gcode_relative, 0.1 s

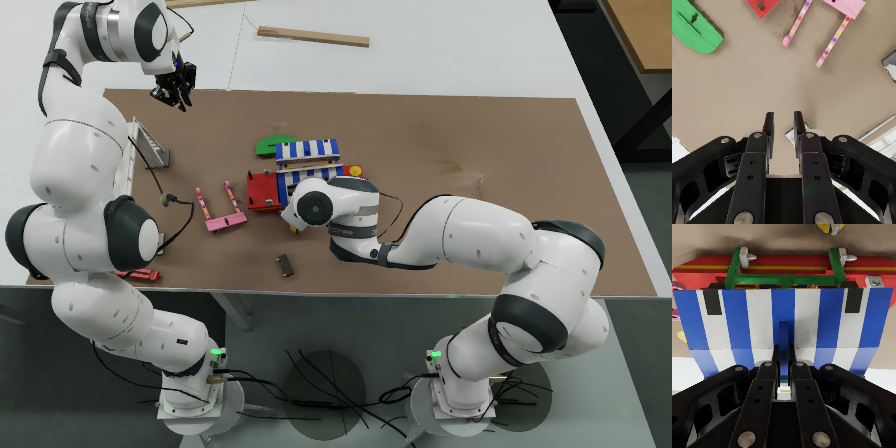R 416 47 191, 65 8 -75, -13 99 -1, 9. L 558 374 340, 0 0 -100, -84 55 0, 20. Camera -189 -7 1126, 46 -1 -89, 0 -100 2

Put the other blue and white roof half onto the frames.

T1 G91 G1 X0.0 Y0.0 Z0.0 A0.0 B0.0 C0.0 S0.4
T2 G91 G1 X0.0 Y0.0 Z0.0 A0.0 B0.0 C0.0 S19.5
